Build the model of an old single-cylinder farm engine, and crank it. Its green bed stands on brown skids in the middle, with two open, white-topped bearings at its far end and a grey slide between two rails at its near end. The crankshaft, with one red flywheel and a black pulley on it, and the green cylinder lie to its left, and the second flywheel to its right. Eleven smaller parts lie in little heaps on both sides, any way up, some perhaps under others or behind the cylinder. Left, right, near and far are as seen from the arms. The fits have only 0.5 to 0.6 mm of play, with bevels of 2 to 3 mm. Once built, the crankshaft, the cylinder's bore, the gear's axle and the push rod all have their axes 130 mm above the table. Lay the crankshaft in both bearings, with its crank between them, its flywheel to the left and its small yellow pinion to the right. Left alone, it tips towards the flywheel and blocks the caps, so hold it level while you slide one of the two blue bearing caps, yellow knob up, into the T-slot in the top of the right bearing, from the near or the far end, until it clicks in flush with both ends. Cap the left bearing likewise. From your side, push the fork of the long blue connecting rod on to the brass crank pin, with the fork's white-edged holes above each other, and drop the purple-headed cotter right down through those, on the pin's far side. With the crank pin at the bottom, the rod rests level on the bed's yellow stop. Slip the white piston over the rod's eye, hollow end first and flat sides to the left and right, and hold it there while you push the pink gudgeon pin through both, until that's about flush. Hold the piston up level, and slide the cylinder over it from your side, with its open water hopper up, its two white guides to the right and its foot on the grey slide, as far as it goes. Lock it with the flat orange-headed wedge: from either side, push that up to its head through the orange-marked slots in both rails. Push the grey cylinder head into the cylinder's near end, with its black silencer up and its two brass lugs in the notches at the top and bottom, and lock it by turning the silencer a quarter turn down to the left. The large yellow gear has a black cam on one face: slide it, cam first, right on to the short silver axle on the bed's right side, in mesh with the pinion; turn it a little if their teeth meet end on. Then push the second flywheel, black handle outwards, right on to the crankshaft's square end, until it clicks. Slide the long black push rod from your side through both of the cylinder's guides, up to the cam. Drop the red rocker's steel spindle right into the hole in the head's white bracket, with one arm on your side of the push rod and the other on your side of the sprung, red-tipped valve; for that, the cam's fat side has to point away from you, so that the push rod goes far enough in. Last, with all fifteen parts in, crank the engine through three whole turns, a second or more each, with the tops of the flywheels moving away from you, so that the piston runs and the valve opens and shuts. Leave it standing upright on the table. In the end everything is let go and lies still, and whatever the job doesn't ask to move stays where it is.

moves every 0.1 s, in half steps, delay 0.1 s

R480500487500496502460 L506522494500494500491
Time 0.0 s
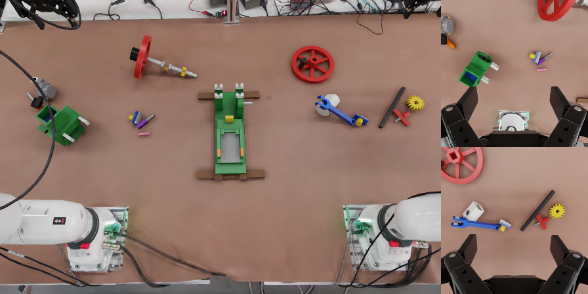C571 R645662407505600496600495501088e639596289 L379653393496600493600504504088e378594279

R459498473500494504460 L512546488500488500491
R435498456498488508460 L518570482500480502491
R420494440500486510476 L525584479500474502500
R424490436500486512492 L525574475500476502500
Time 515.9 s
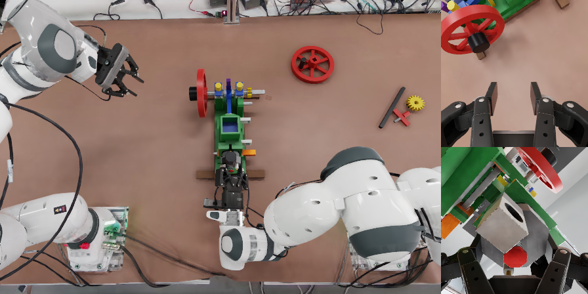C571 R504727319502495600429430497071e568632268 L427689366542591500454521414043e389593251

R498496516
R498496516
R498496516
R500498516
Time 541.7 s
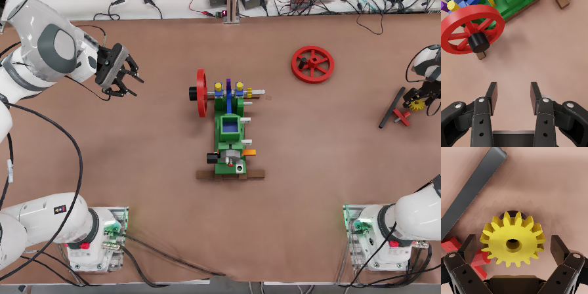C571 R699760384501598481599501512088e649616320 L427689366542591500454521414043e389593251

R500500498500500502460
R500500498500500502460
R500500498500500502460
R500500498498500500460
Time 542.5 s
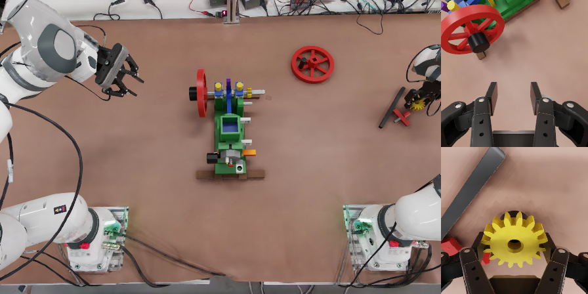C571 R699760384501598481599501512069e649617321 L427689366542591500454521414043e389593251

hold
hold
hold
hold
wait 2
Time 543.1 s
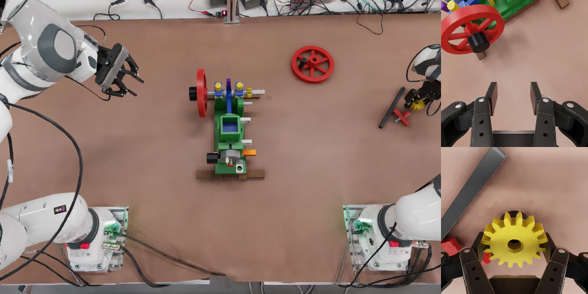C571 R699760384501598480599502512069e649617321 L427689366542591500454521414043e389593251

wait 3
R500488498
R500478498
R500462498
R502446500
R496424498502500500490
R490406494502500502490
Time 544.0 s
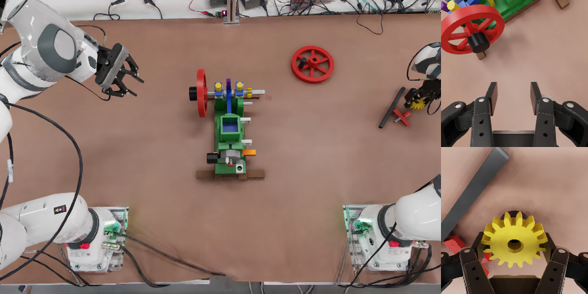C571 R698757384500598479599503512069e649615319 L427689366542591500454521414043e389593251

R458396485502502508490
R429392476502504514490
R411406470500504518490
R401422465501506520490
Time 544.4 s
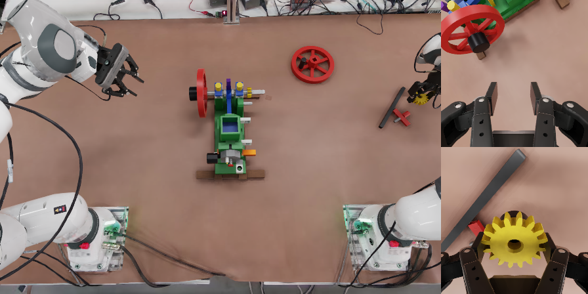C571 R691745384494597478599509512069e648610314 L427689366542591500454521414043e389593251

R397438465501506520490
R421456470504508516490
R419460472502508518490
R415460474501510522490
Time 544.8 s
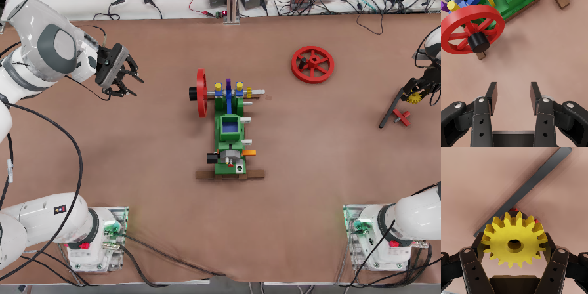C571 R679740380485596476598518512069e646606308 L427689366542591500454521414043e389593251

R403458473501510526490
R427462480504508518490
R425462478503506520490
R417460478503508526490
